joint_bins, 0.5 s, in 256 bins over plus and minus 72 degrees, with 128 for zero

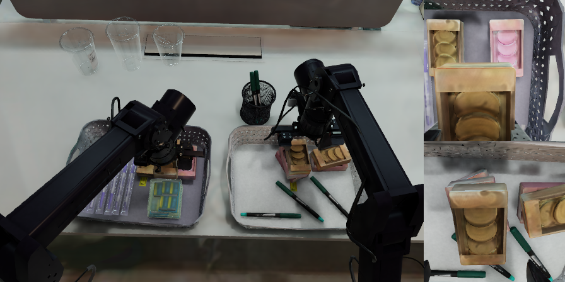R joints 12 129 127 -87 1 9, 429 -207 118, -1 0 -100, 6 -100 0, 72. L joints -32 110 101 -67 -8 -28, 371 106 147, 26 0 -96, -4 -100 -1, 51. Camera 16 5 870, 49 0 -87, 3 -100 1

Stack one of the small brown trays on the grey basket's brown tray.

128 127 110 144 128 126 213 147 138 114 154 133 146 132
